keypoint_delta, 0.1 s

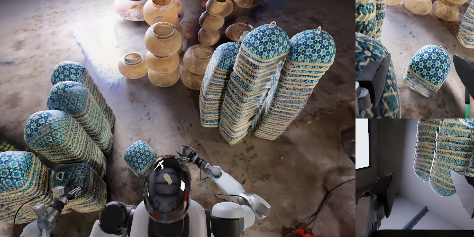R 14 1286 593, -80 1 61, -60 14 -79, 59. L -551 1095 320, 26 37 89, 95 -24 -18, 70. Camera 1604, 0 83 55, 100 0 0

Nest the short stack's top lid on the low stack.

R500500500503499504497500496 L483488457446484537439501487
